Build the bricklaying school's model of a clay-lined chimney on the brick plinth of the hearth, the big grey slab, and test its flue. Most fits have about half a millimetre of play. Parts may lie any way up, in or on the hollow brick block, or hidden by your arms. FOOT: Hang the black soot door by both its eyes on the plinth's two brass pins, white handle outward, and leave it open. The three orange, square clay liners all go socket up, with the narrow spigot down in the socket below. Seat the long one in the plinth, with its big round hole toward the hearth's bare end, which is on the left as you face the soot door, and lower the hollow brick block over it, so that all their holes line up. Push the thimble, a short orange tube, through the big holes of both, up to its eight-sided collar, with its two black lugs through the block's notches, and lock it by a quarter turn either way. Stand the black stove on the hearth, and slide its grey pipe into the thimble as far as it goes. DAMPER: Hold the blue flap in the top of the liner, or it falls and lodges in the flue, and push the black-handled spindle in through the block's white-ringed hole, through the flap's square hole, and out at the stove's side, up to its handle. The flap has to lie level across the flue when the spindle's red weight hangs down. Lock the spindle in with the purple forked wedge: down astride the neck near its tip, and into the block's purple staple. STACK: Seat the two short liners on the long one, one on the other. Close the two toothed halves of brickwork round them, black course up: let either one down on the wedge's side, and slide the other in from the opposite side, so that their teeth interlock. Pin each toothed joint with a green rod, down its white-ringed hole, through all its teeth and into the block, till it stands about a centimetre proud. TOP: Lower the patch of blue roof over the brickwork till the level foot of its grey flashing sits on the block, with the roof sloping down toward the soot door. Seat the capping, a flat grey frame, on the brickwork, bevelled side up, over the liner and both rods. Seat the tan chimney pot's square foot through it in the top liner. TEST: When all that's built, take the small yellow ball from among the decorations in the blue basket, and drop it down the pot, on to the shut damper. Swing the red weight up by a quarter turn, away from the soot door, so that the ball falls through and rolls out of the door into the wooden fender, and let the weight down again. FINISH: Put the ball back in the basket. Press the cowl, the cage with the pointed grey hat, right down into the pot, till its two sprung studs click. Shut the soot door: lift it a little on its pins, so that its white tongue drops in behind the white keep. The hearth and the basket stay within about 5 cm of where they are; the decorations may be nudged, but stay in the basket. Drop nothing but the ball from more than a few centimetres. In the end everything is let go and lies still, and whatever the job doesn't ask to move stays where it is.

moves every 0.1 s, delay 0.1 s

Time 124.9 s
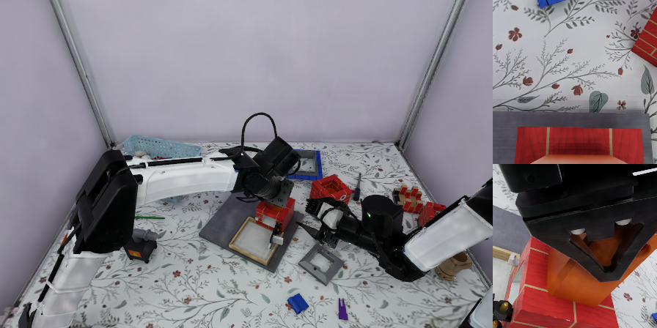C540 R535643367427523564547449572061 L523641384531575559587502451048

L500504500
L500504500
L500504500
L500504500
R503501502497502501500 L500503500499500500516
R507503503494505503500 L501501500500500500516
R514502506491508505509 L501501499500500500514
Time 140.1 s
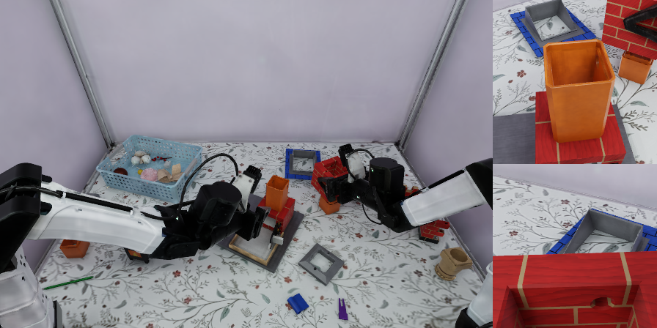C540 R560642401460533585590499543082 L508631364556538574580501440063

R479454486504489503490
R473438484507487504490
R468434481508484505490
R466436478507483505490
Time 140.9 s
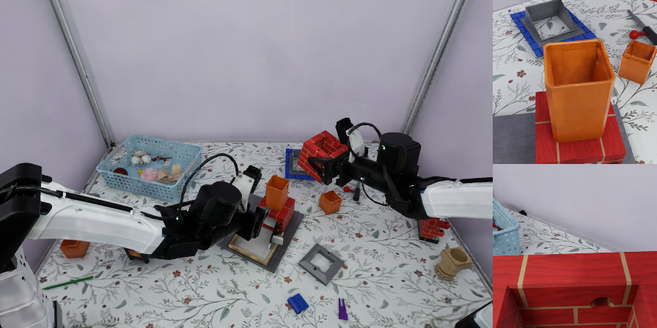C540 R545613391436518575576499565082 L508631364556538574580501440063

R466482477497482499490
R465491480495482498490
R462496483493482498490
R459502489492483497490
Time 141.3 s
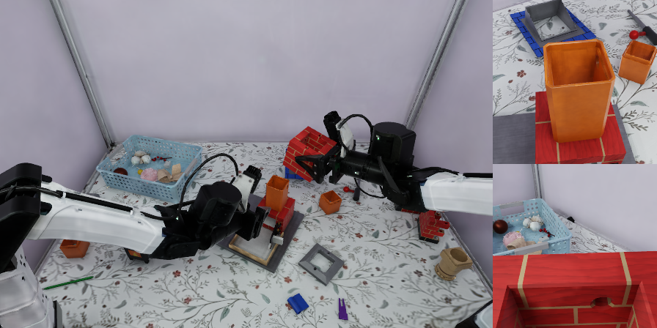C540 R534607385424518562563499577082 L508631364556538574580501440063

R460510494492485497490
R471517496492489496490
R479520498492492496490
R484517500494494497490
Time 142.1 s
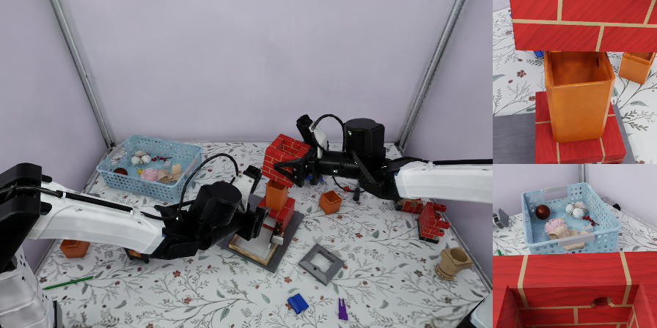C540 R521612384416524548550504586082 L508631364556538574580501440063

R494507498498498499490
R495510498498498499490
R495511498497498499490
R495510498498498499490
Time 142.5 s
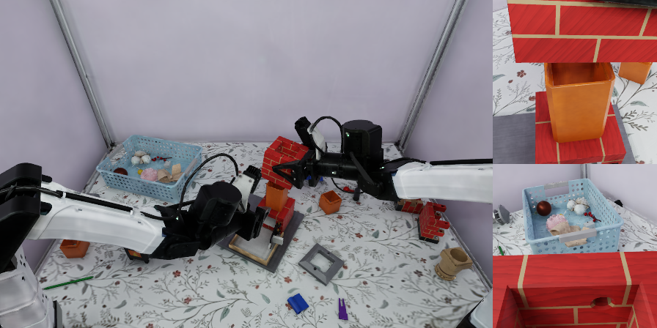C540 R521614384416525547550505587082 L508631364556538574580501440063

R496509497498498499490
R496508497498498499490
R496507497498498499490
R496507497498498499490
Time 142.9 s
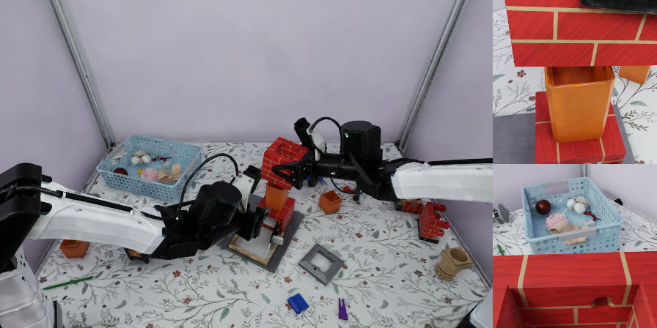C540 R521614385416526547550505587082 L508631364556538574580501440063

R496507497498498499490
R497506497
R498504497
R499502498
hold
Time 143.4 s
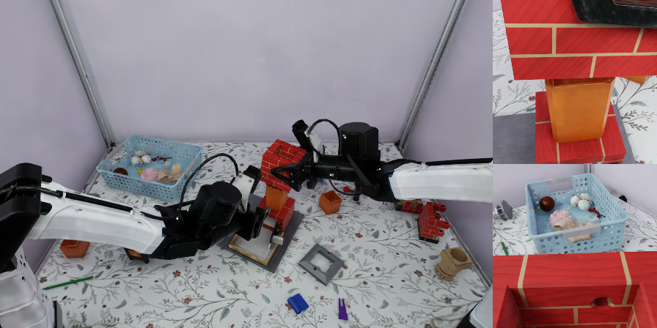C540 R520616384415526546549505587082 L508631364556538574580501440063

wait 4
R501505500
R502509500
R502512500
R502515500
R501513500
R500508501
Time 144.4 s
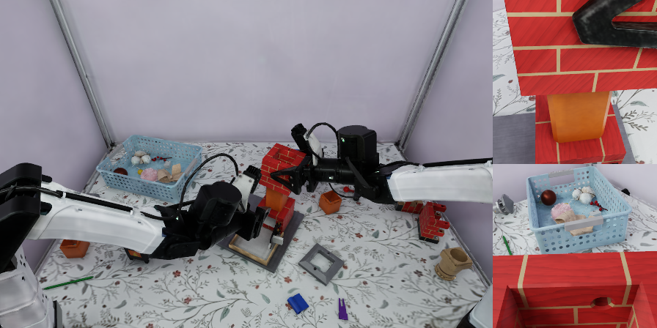C540 R520619383415528545548507587082 L508631364556538574580501440063

R497503499501500502490
R494502498
R492502496
R492502496
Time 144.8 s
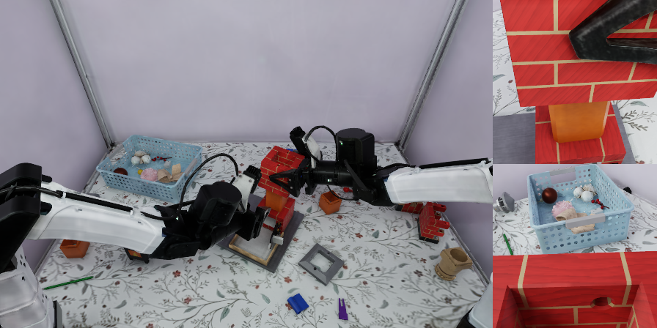C540 R519620383415528544547506588082 L508631364556538574580501440063

R495501499501501500490
R498502501501501499490
R499503501500501497490
R499503501500502496490
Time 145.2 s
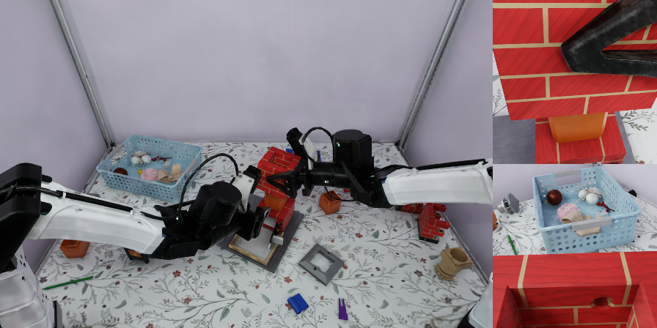C540 R517620382414527544546505588082 L508631364556538574580501440063

R499504502500502495490
R499504502500502494490
R499504501500502494490
R499504501500502494490
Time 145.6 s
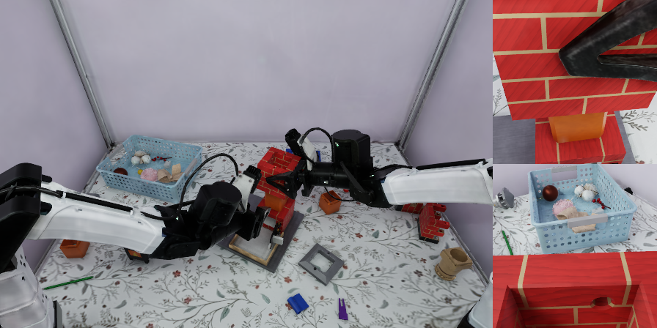C540 R517621382416529545547502588082 L508631364556538574580501440063

R502506502499502494490
R504509503499502495490
R503508503498502496490
R503507502498501497490
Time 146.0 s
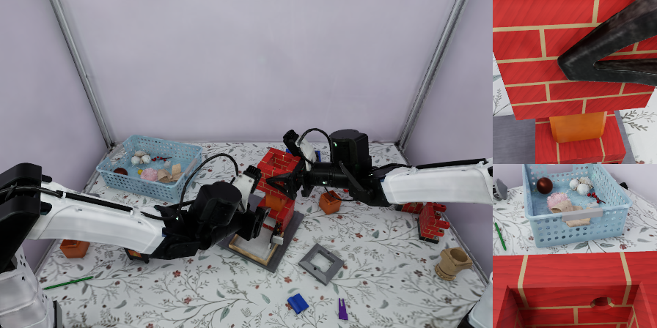C540 R517622383417532546548498588082 L508631364556538574580501440063

R502506502498502498490
R502505502498502498490
R502504502
R502504502
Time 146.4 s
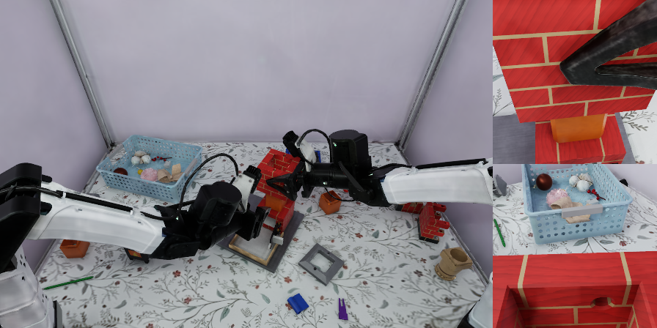C540 R518622383418533546548498588082 L508631364556538574580501440063

R501502502
R501501502
R500500502
R500498502
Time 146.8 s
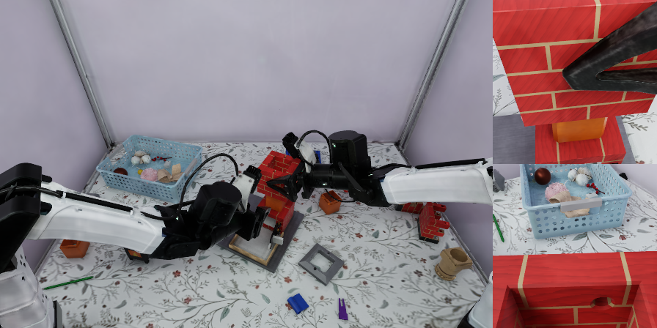C540 R518624383418535546549499587082 L508631364556538574580501440063

R500497502
R499496502
R499496502
R499495501
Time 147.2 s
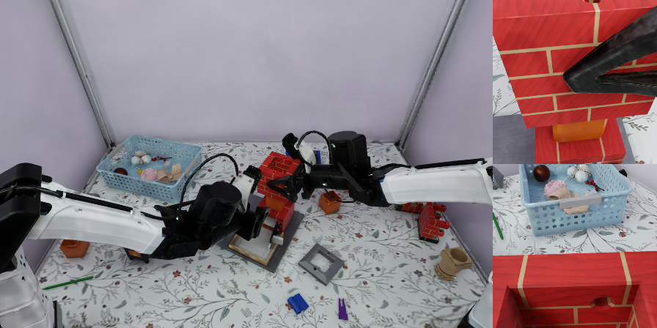C540 R518624383419535546549499587082 L508631364556538574580501440063

R500496501
R500497501
R500497501
R500509500499500500490
R501522499498500498490
R501527499
R502531498
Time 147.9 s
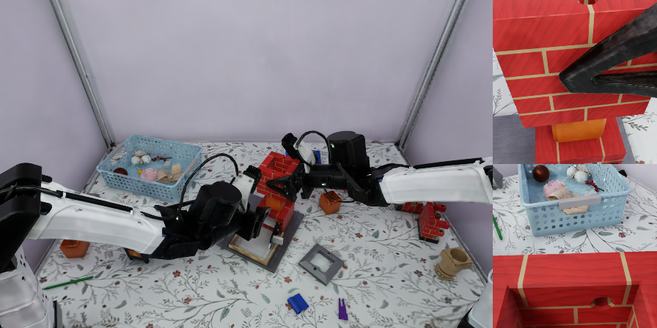C540 R518625383419536546549499587082 L508631364556538574580501440063

R503530497
R503529496
R503528497
R503528497
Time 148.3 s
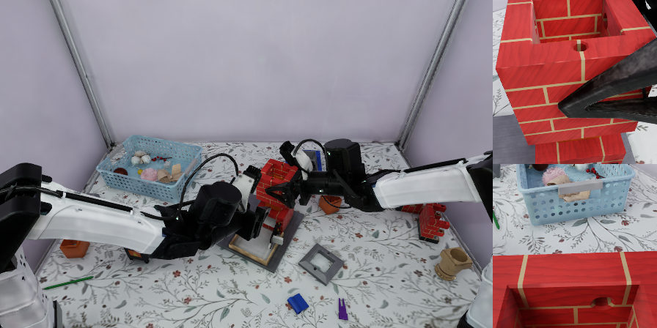C540 R517632384419537545549500587082 L508631364556538574580501440063

R503524498501500501490
R503520498502500502490
R503517498503500502490
R502518499503500502490
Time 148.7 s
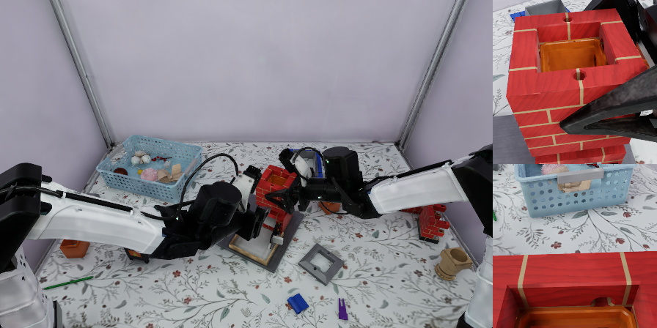C540 R517636383419536546549500587082 L508631364556538574580501440063

R502518500
R501517500
R501517500
R502516499
